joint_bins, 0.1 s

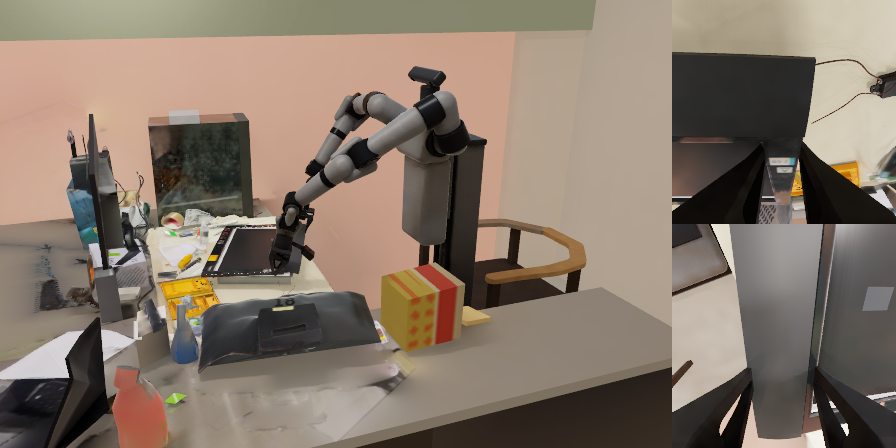R joints -31 86 -67 -99 8 12 -24, 294 -435 66, 19 2 -98, 93 -34 17, 53. L joints -61 -20 -109 -31 -53 -30 -22, 473 -98 68, 26 -10 -96, 35 94 0, 29. Camera 917 1697 901, -32 -88 -34, -94 34 0

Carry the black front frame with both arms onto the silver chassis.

128 128 128 128 128 129 126 36 128 128 128 129 128 126 128 0
